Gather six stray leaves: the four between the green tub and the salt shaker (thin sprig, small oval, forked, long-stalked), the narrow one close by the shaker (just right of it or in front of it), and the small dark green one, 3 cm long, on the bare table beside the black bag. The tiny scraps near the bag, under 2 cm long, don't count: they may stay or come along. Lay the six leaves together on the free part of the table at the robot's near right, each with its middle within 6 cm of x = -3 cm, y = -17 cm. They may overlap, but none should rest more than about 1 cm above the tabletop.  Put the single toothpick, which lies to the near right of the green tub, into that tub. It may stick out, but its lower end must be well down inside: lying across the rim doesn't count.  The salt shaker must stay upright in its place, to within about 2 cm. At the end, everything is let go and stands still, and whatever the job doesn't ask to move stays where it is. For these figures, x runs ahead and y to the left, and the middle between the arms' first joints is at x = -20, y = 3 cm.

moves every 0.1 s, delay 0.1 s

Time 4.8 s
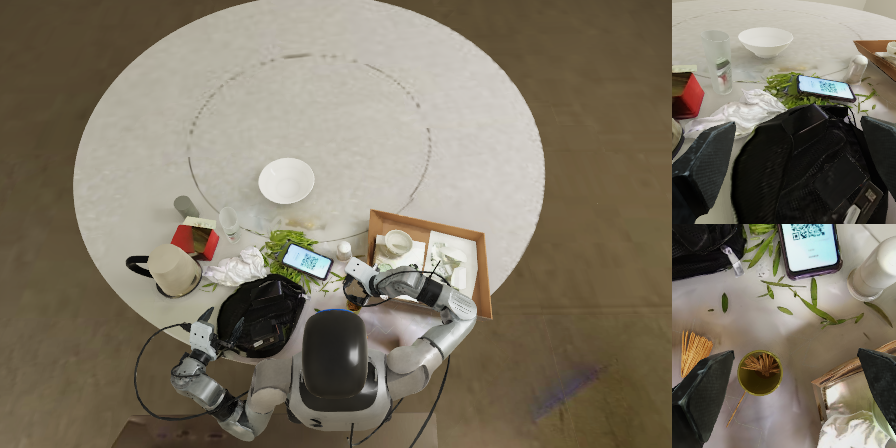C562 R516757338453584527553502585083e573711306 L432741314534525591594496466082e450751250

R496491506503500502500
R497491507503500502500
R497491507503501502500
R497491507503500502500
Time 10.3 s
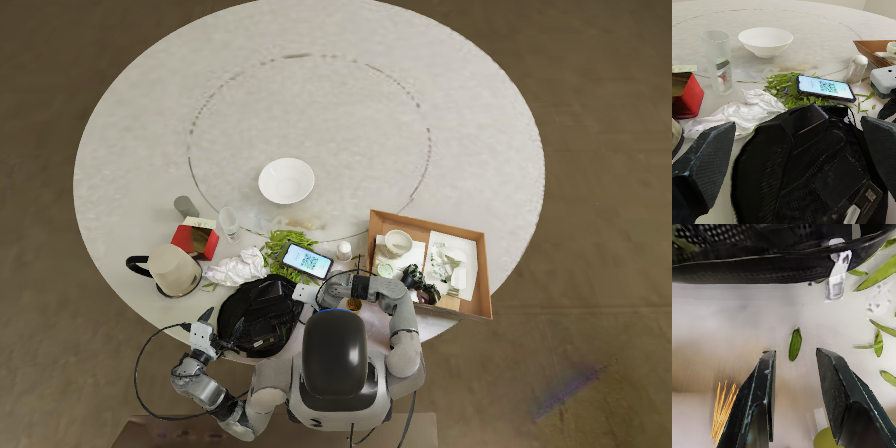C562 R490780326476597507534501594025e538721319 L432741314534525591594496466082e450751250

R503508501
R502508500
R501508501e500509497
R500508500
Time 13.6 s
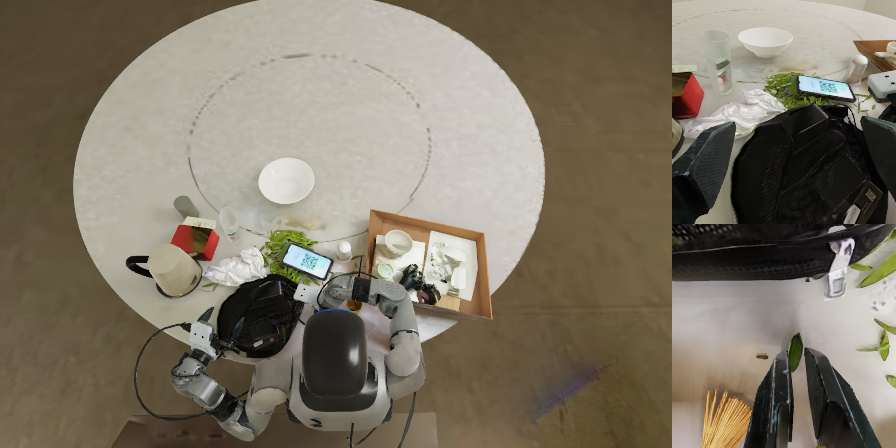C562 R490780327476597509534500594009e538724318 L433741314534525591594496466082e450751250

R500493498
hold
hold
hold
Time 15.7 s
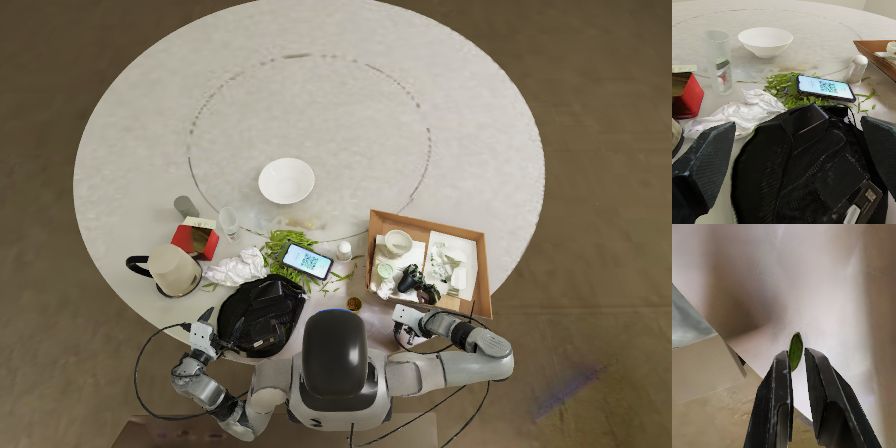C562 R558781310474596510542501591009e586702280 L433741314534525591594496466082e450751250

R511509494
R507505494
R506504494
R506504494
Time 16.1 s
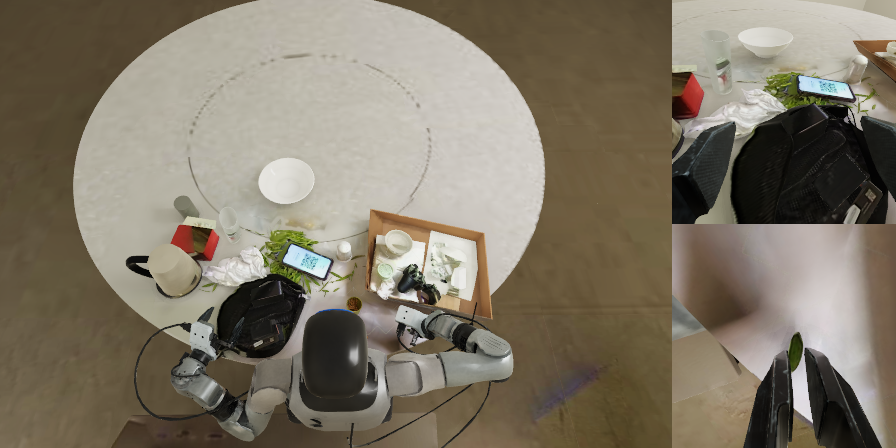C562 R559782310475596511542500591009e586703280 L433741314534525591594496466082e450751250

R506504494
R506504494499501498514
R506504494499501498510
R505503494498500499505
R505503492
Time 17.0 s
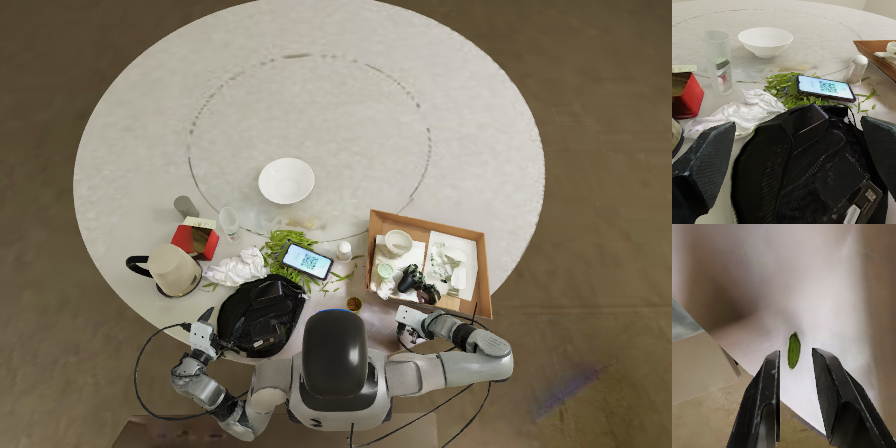C562 R559782311475596512542500591019e586703280 L433741314534525591594496466082e450751250

R507504493498501498500
R507504493498501498500
R507504493498501498500
R507504493498501498500
R506504493497501498500
R506504492497500498500
R507504492497500498500
R506503493
R506503494
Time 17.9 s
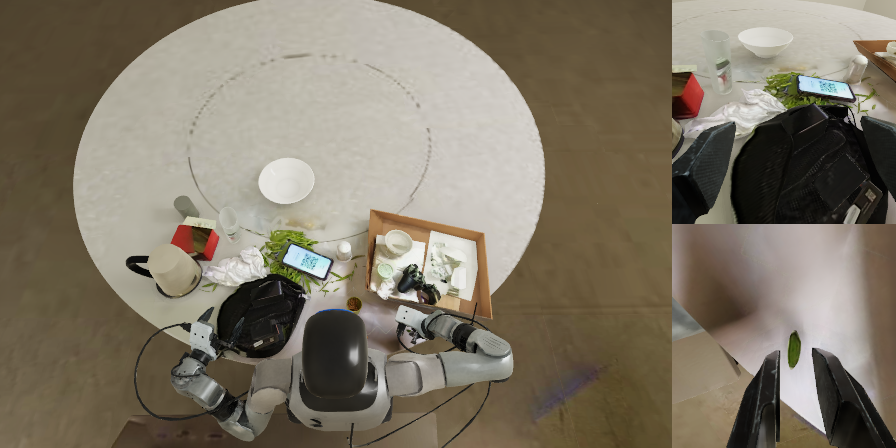C562 R559782310475596511542500591019e586703280 L433741314534525591594496466082e450751250

R506503494
R507503494
R507504494
R507504494
R507503494
R506503494
R506503493
R506503494
R506503494
R506504493
R506504493
R506503494
R506503494
R506503494
R500496496498497499500
R494488499498494500500
R480474503498487502500
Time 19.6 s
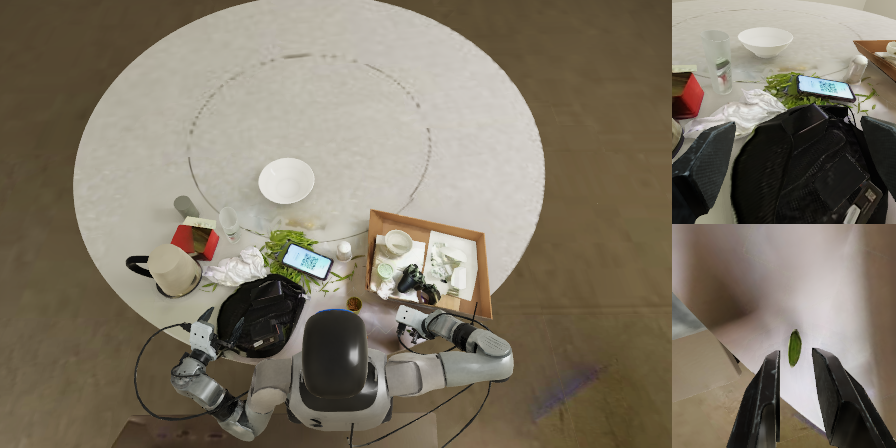C562 R558780311474596510539501592019e586702281 L433741314534525591594496466082e450751250

R471465505497483504500
R462458507497479505505
R458457509496478506505
R452462515496477506500
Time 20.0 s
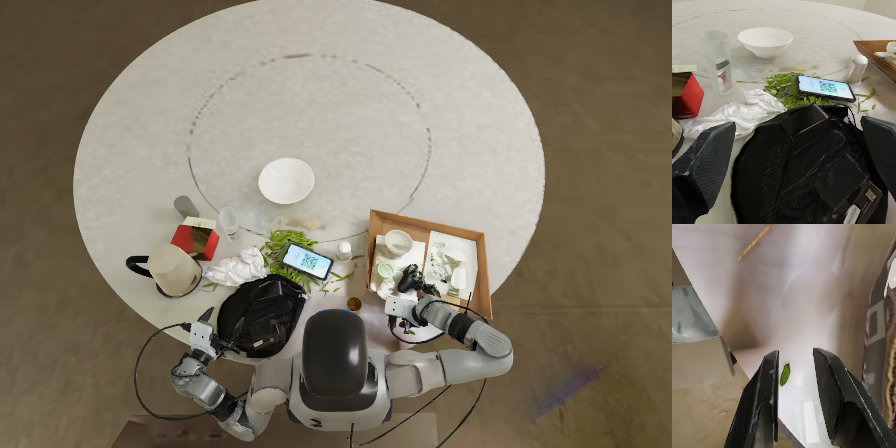C562 R544765316466594502514503599023e584702286 L433741314534525591594496466082e450751250

R452468521497479505500
R454481531499482502500
R458491540501485499500
R460509545501487496500
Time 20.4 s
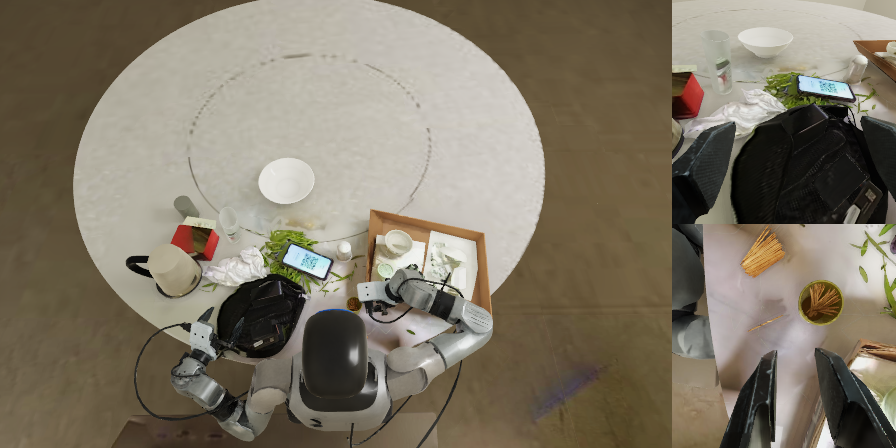C562 R525756323460591490487505599023e577707300 L433741314534525591594496466082e450751250

R464520549503489494500
R469532545504489493500
R474538542506489491500
R482540531506490491500
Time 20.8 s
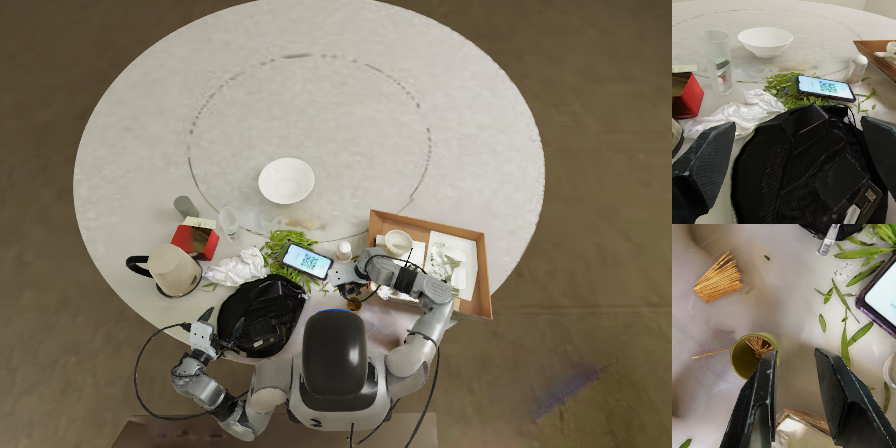C562 R508765338467593485468504595023e558714316 L433741314534525591594496466082e450751250

R489538522506491492500
R497531513505494494500
R499525508504495495500
R502514504503497497500
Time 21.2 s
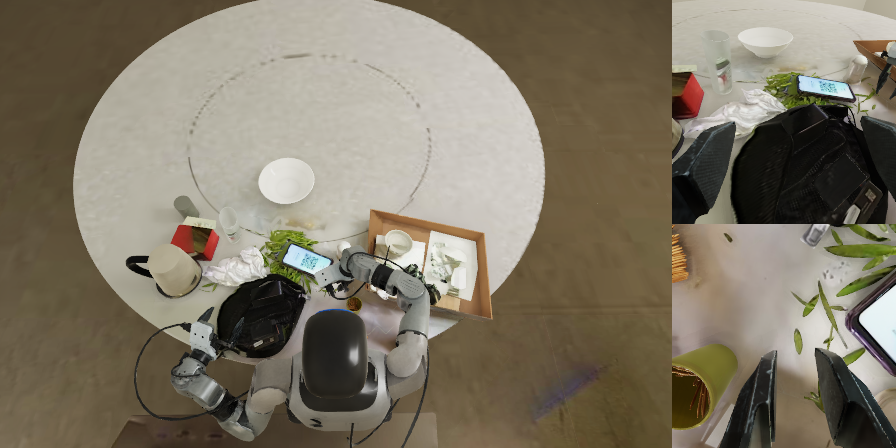C562 R504777342475596486459503591023e548719319 L433741314534525591594496466082e450751250

R501506503502498498500
R502502503
R501501503
R500500502
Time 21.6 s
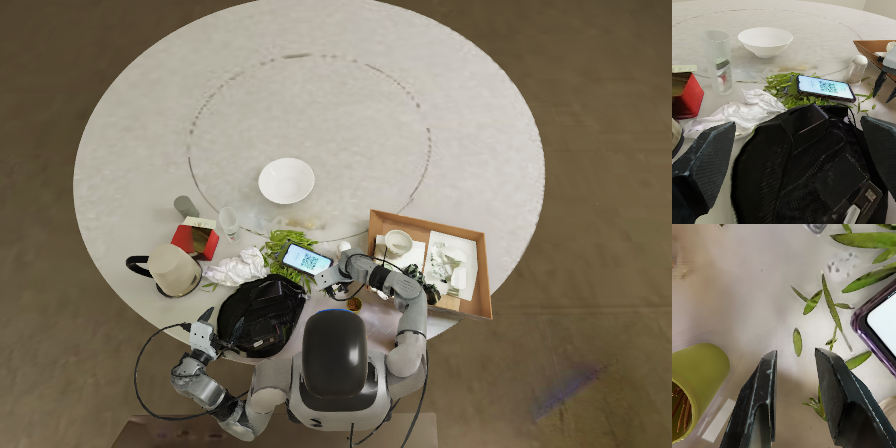C562 R504779343476596487458502591023e547720319 L433741314534525591594496466082e450751250

hold
hold
hold
hold
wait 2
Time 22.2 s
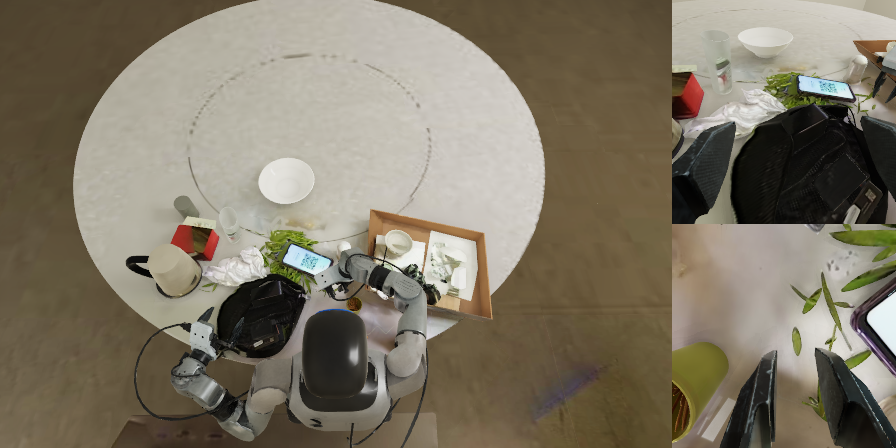C562 R504779343477596487458502591023e546720319 L433741314534525591594496466082e450751250

R500501502
R501503502
R501505502
R501506501
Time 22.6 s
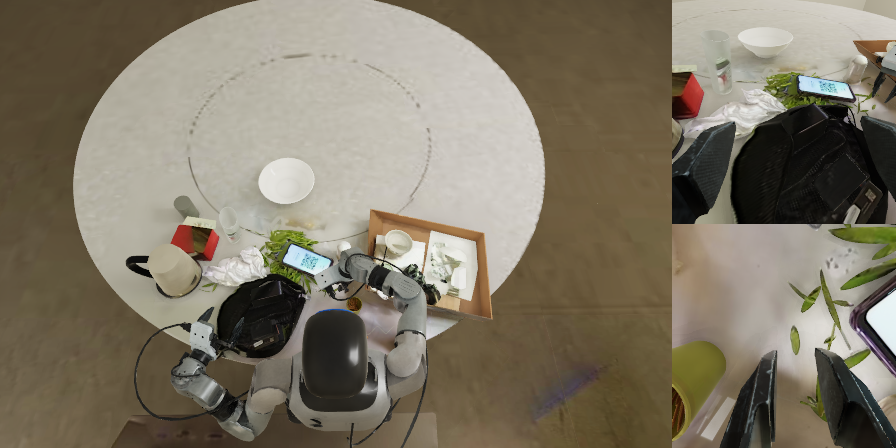C562 R504779344477597488458501591023e546720319 L433741314534525591594496466082e450751250

R501506500
R501506500
R501506500
R501507500
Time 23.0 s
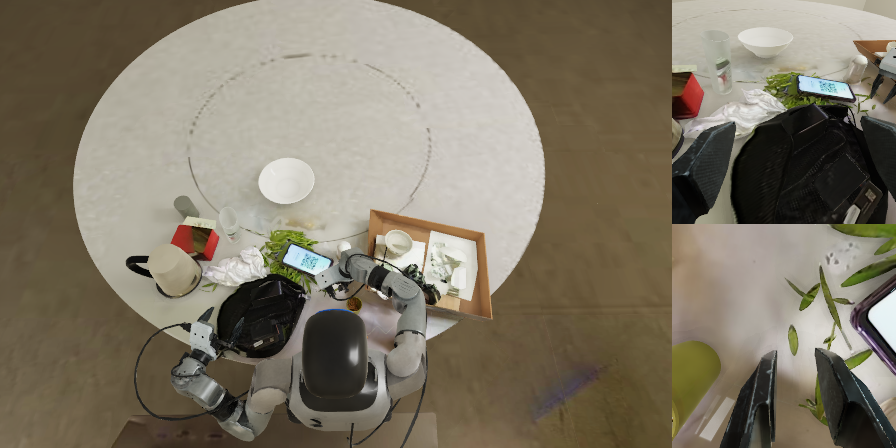C562 R504781344477597488458501591023e546721319 L433741314534525591594496466082e450751250

R501507499
R500506499
R500506499
R501507499
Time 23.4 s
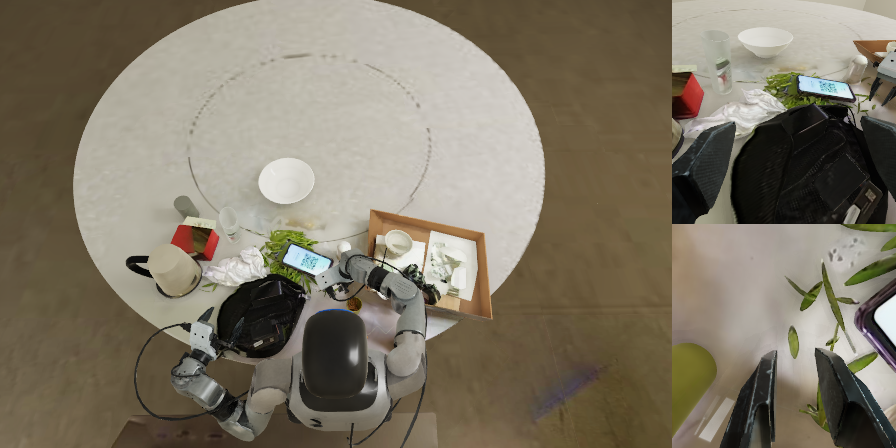C562 R504783344477597488457501590023e545722318 L433741314534525591594496466082e450751250

R501508499
R501507499
R501507499
R501507499
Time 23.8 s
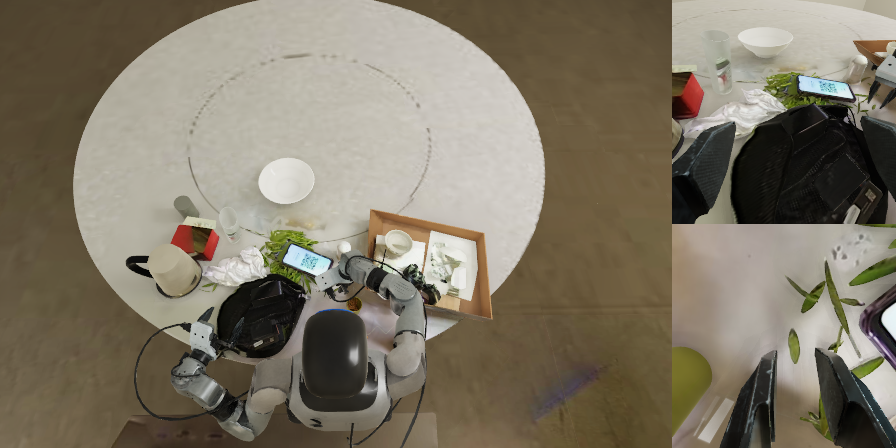C562 R504784344477597488457501590023e544723318 L433741314534525591594496466082e450751250

R500500500
hold
hold
hold
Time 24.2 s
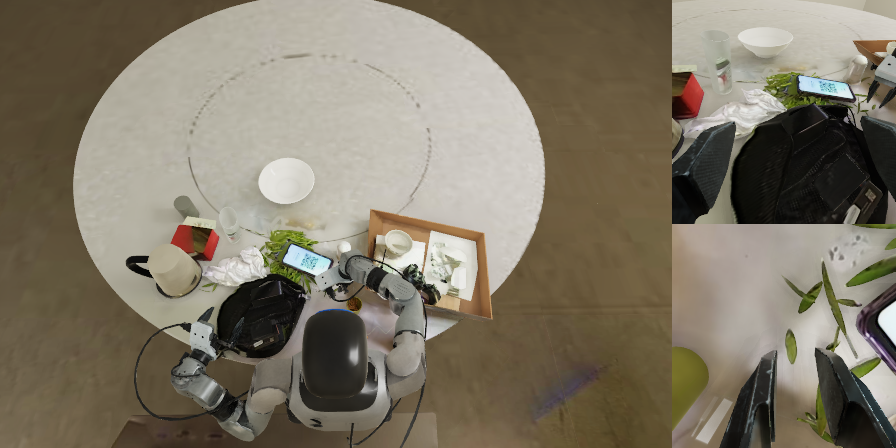C562 R504784344477596488457501590023e544723318 L433741314534525591594496466082e450751250

R501502499
R501503499
R501503500500500500495
R500503499500500500495
R500503498500500500494
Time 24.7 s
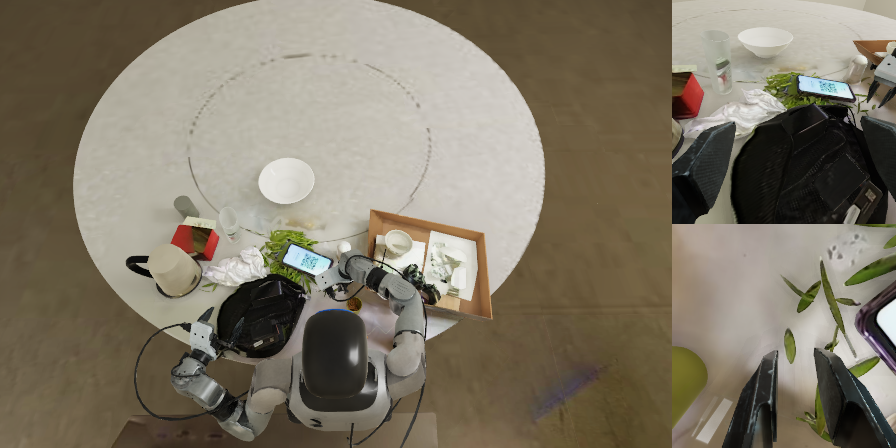C562 R504784345476596489457500590021e544723318 L433741314534525591594496466082e450751250

R501503498499500500494
R501503497499500500494
R501503497499500500494
R501503497498500500495
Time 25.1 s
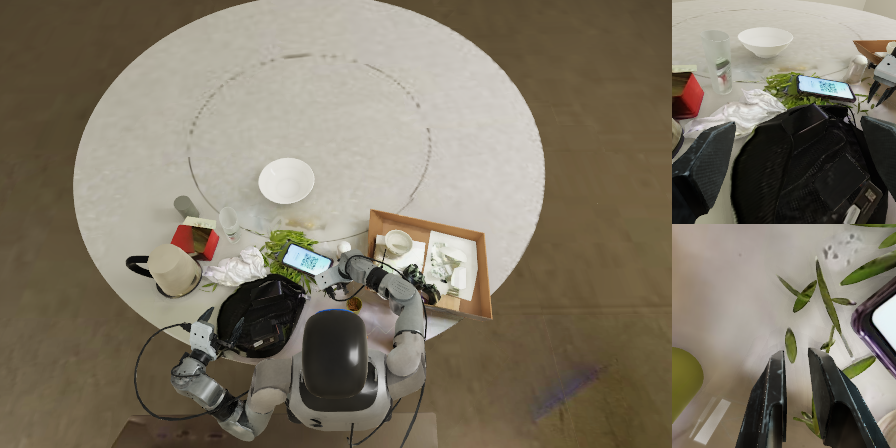C562 R504784345476597490457499590012e544723318 L433741314534525591594496466082e450751250

R502503497498500499495
R502503496498500499495
R501503496498500499495
R502503496498500500495
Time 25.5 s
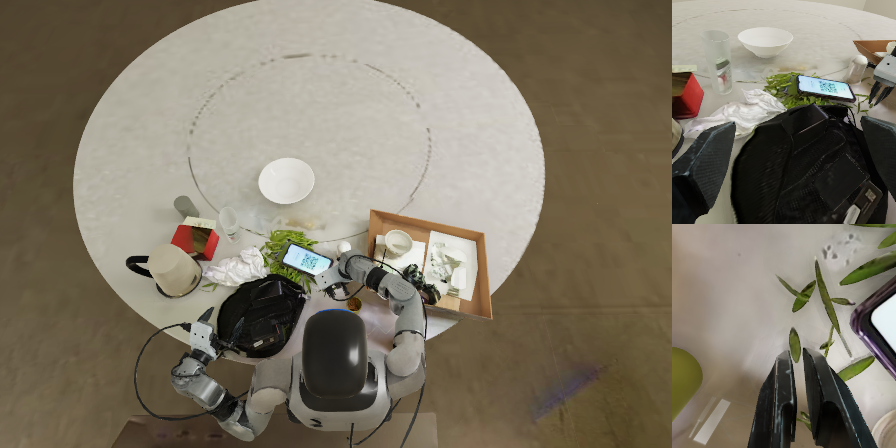C562 R504784345476597490457499590007e544723318 L433741314534525591594496466082e450751250

R502503497499500500495
R502499496499500500507
R502496497
R500487497
R498479497
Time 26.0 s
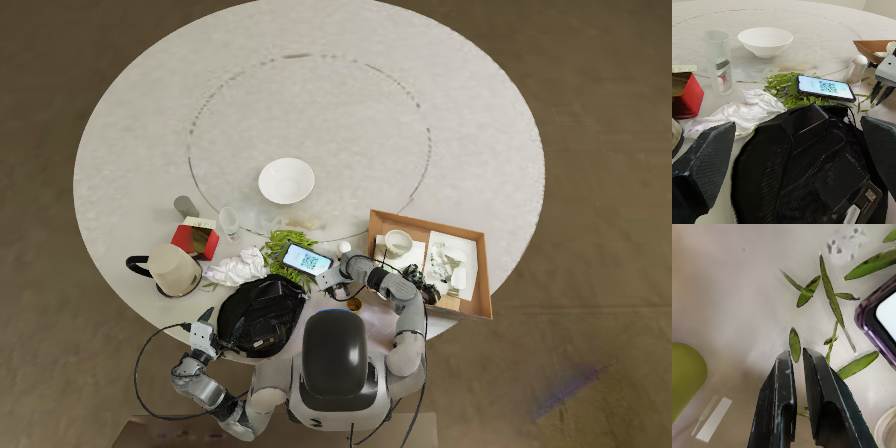C562 R505783345477597489458500591007e545722318 L433741314534525591594496466082e450751250

R498483498
R496491497
R497497498
R498497500
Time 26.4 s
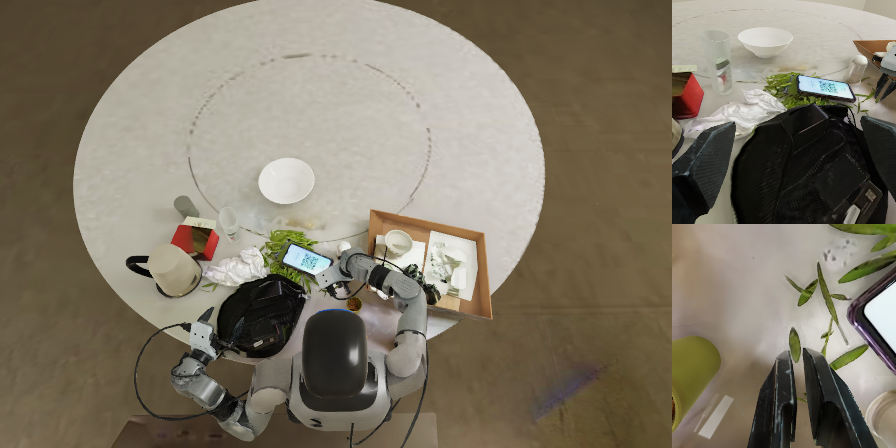C562 R505780344477597489457501590007e546720319 L433741314534525591594496466082e450751250

R498497500
R498497500
R497497500
R497497500
R497497500
R497497500
R497497500
R497497500
R497497500
R497497500
R498498500
hold
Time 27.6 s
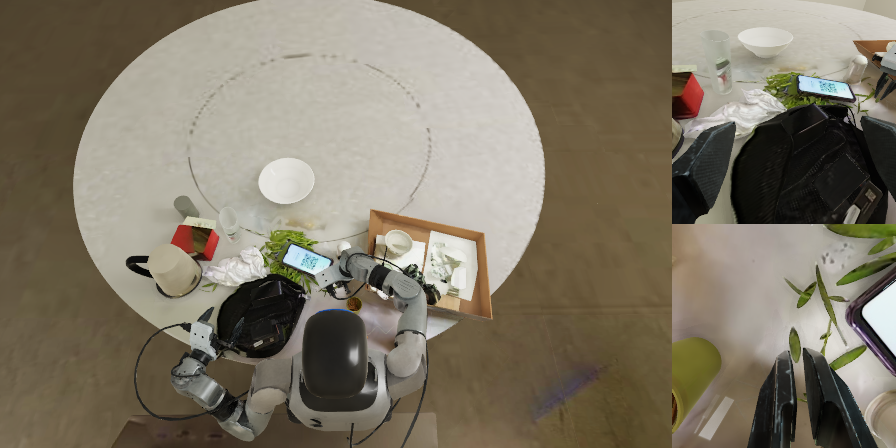C562 R504779344477597489458500591007e547719319 L433741314534525591594496466082e450751250

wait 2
R503489499499500501500
R506478497499502502500
R512463488498504505500
R516454479496505507500
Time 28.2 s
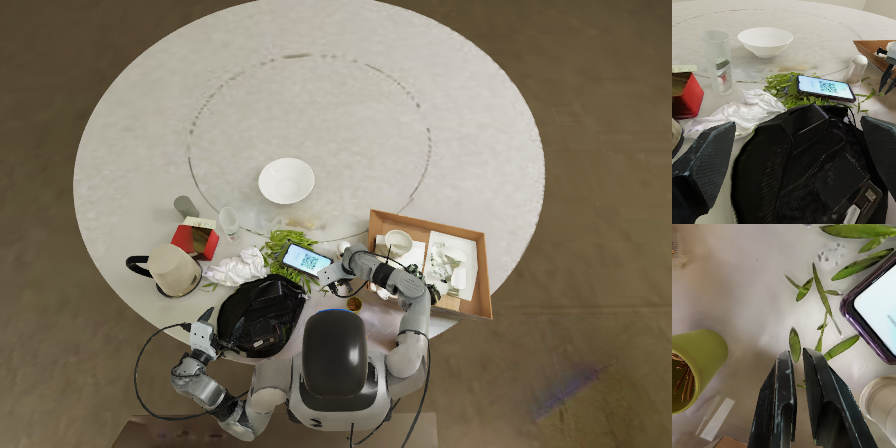C562 R508772344474596489460500592007e553715317 L433741314534525591594496466082e450751250

R524457463496507507500
R528465450495507507500
R535486442496508505500
R537502440497509503500
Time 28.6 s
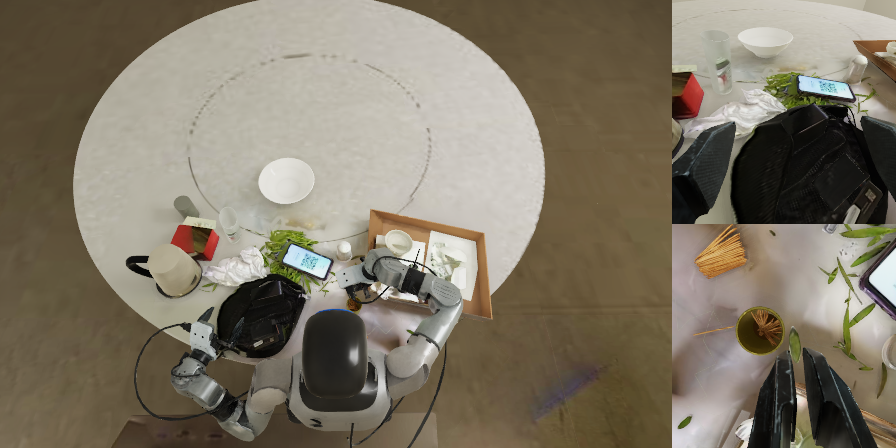C562 R521759331466593488472502596007e570708308 L433741314534525591594496466082e450751250

R541518445499511500500
R543526452500512498500
R544533464501513496500
R544537474502514495500
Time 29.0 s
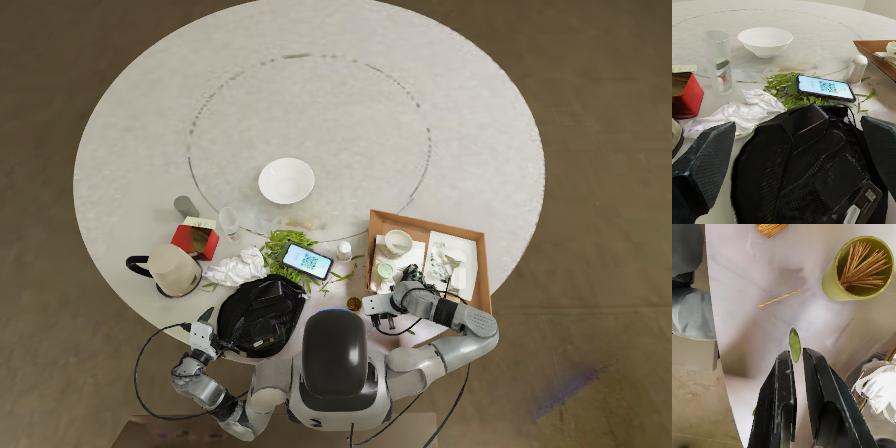C562 R536766315467594493487503599007e582705293 L433741314534525591594496466082e450751250

R540538485502513495500
R537536491501512495500
R530530496501510495500
R525524495500508496500
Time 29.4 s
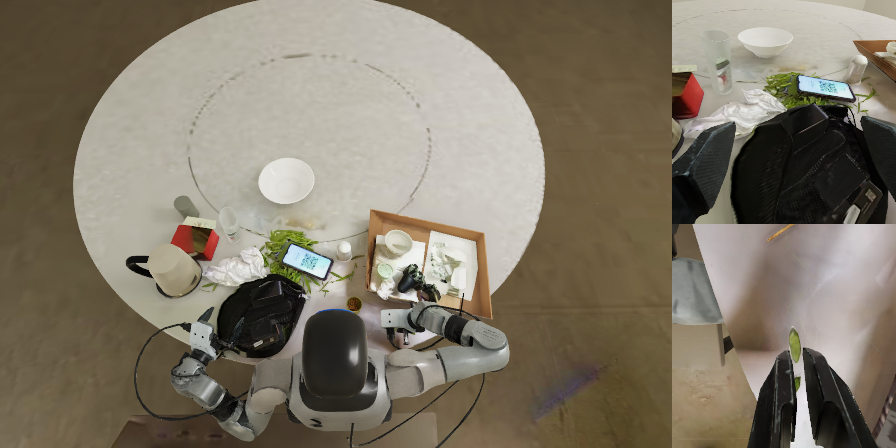C562 R549778310472596500503501600007e585703285 L433741314534525591594496466082e450751250

R516515495499504497500
R509509494
R505506494
R504505493
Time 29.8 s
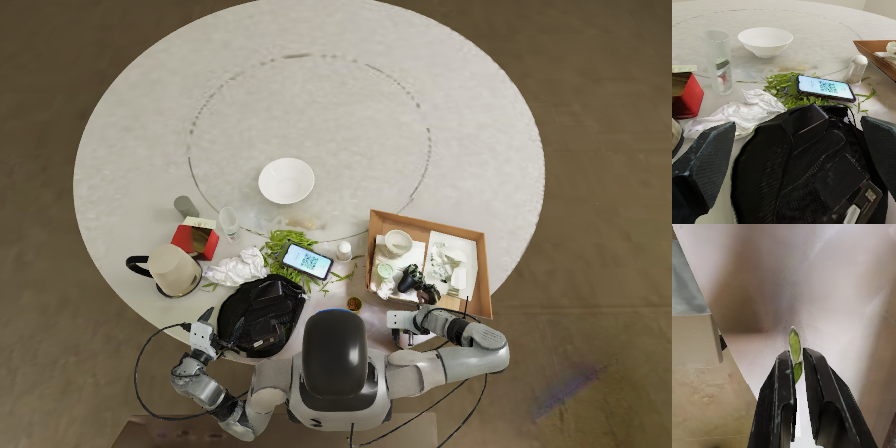C562 R553781311474596502508500600007e585704284 L433741314534525591594496466082e450751250

R504505493
R504504493
R504504493498501499514
R504504493498501499512
R504504493498501499507
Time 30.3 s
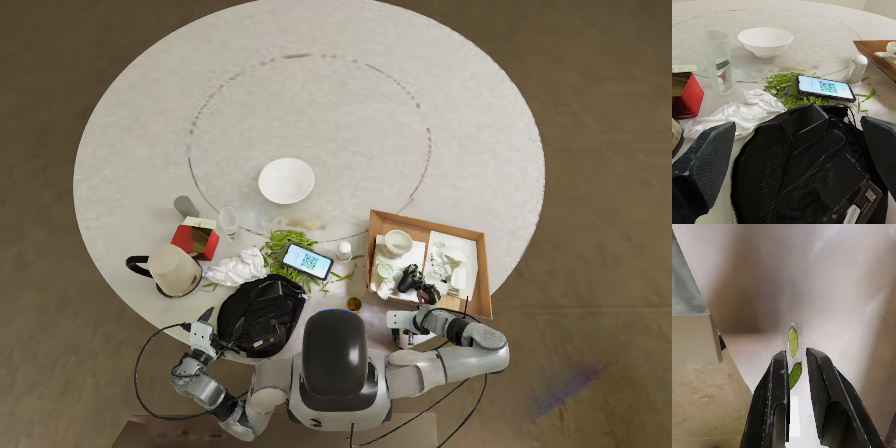C562 R553782311474596502508500600018e585704284 L433741314534525591594496466082e450751250

R504504493
R504504493
R503503494
R503503494
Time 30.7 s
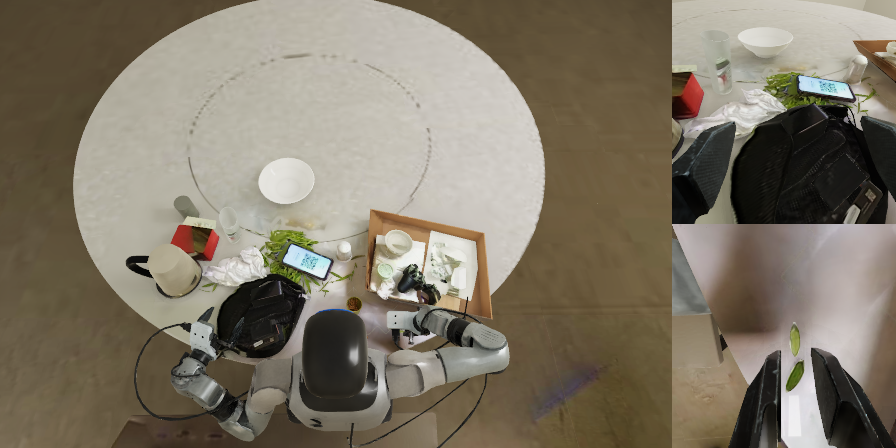C562 R554782310474597502508500600018e585704284 L433741314534525591594496466082e450751250

R503503495
R503503495
R503503495
R503503495
R503503495
R502502496
R501501498
hold
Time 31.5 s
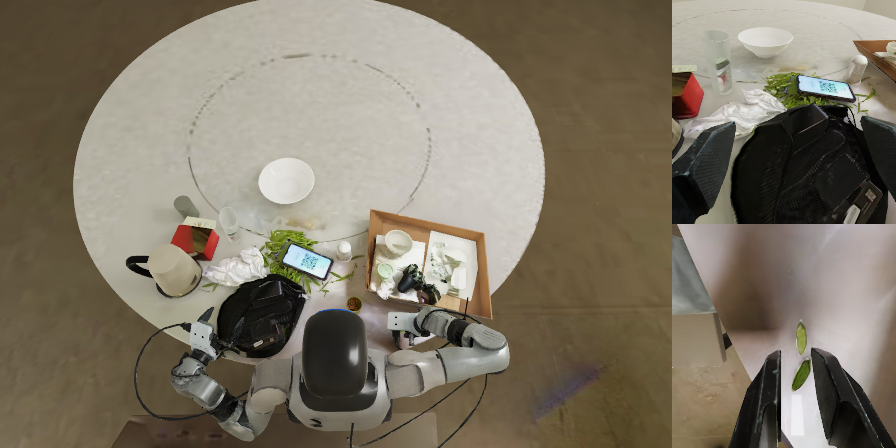C562 R554782309474597501509501600018e585704284 L433741314534525591594496466082e450751250

hold
R493493501500501501500
R486485503499502502500
R469472506498505505500
R457465508497506508500
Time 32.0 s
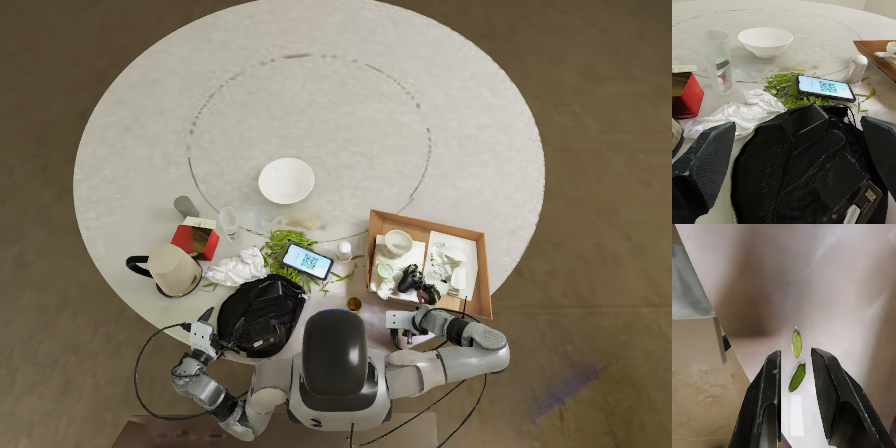C562 R550778311473596502511501599018e584704286 L433741314534525591594496466082e450751250

R447463511496507509506
R442463515496507509506
R440469522496508508500
R442475526496509506500
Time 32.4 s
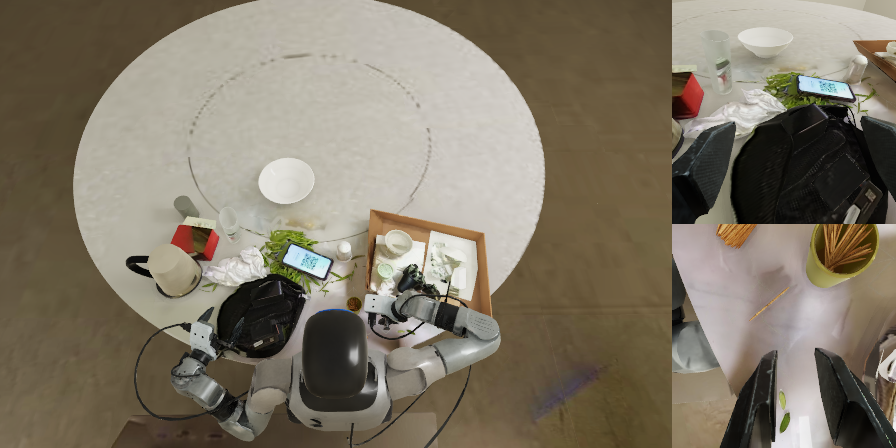C562 R528765318461592502516505599024e579707297 L433741314534525591594496466082e450751250

R446489536497513503500
R448498542498516501500
R454514544499519498500
R459524544501520496500
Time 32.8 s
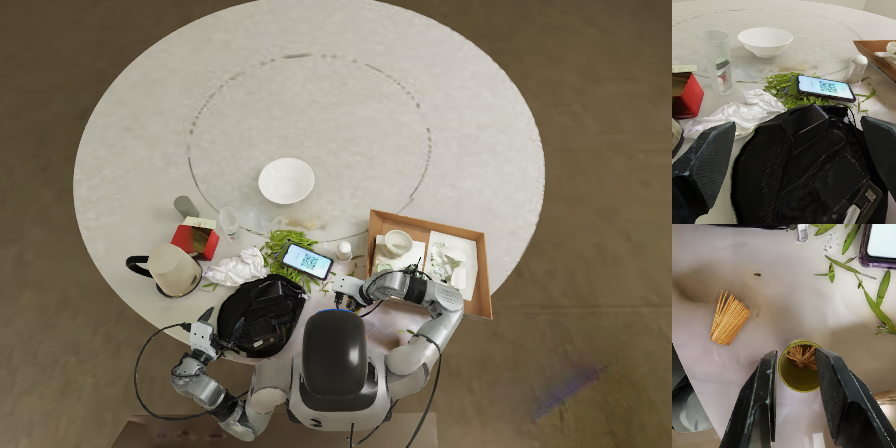C562 R507765330459591506531507595024e563715313 L433741314534525591594496466082e450751250

R469530536502519494500
R476529530503518494500
R483522523503514495500
R487518517502511496500
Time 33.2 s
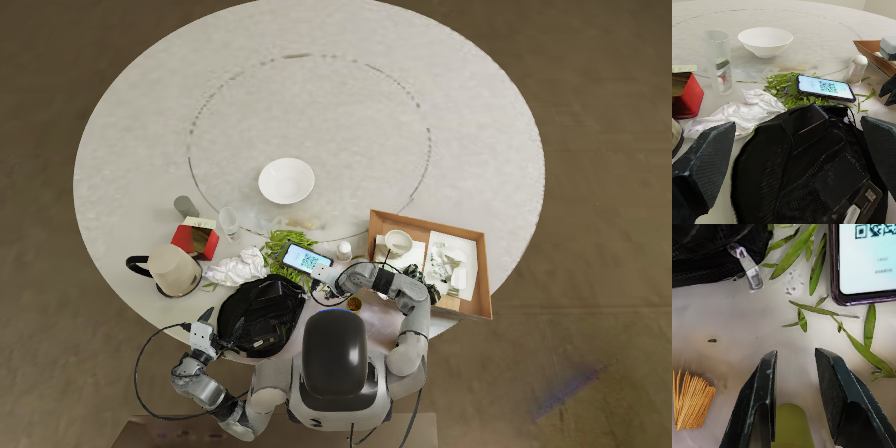C562 R497776339468594514550503587024e548721318 L433741314534525591594496466082e450751250

R493509512502506498500
R496501508502503500500
R497497504
R496496502
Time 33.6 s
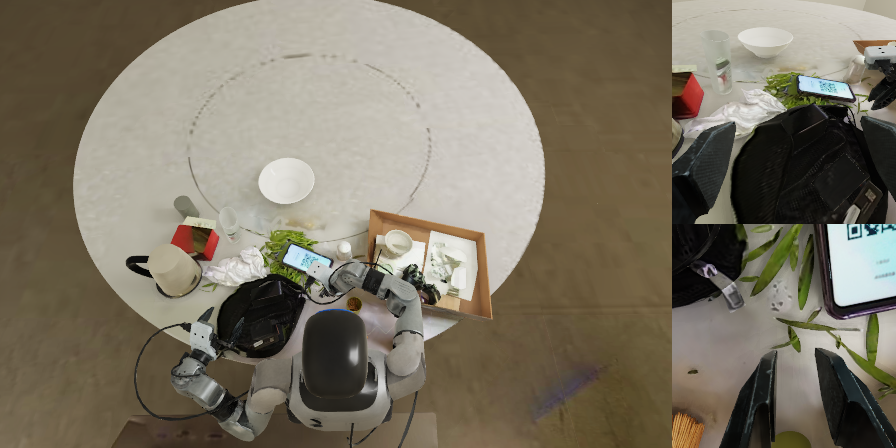C562 R496780341472594517554501584024e544723318 L433741314534525591594496466082e450751250

R496496502
R496495502
R496495502
R496495502
R495495502
R495495502
R496496502
R496496502
R496496502
R496496502
R496496502
R496496502
R497497501
R498498501
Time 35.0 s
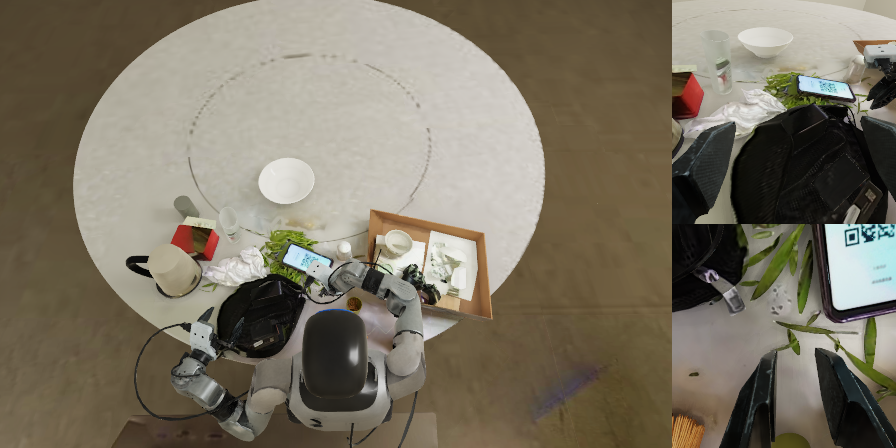C562 R495779342471594517554501584024e543723318 L433741314534525591594496466082e450751250

R499498500
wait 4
R500502500
R501504500
R501505499500501500500
R502507499
R502507499
